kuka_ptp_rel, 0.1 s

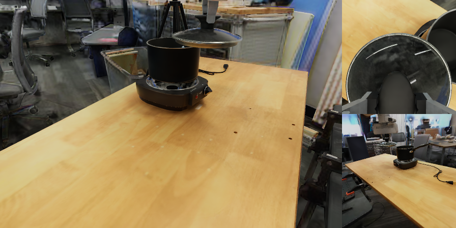R joints -38 7 46 -128 -6 133 19, 531 68 270, 0 1 -100, 61 -79 -1, 36. Camera 267 598 323, 50 -72 -47, -82 -57 1

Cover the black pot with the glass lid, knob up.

PTP_REL {A1 1.53, A2 4.13, A3 -2.09, A4 5.27, A5 -2.77, A6 -2.12, A7 3.21}
GRIP(0.0)
